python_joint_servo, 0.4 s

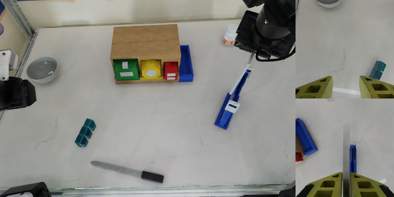R joints 29 87 97 -81 26 56, 311 -219 273, 47 -23 -85, -50 -87 -4, 6. L joints 10 57 61 -63 0 2, 238 342 211, 50 8 -86, 15 -99 -1, 29. Camera -41 14 619, 54 4 -84, -1 -100 -5
right.servo_j([0.512, 1.521, 1.695, -1.406, 0.456, 0.973])
right.gripper.move(0.006)
left.servo_j([0.168, 1.001, 1.064, -1.106, 0.007, 0.028])
left.gripper.move(0.029)

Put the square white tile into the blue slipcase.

right.servo_j([0.510, 1.514, 1.693, -1.457, 0.460, 0.984])
right.gripper.move(0.000)
left.gripper.move(0.030)
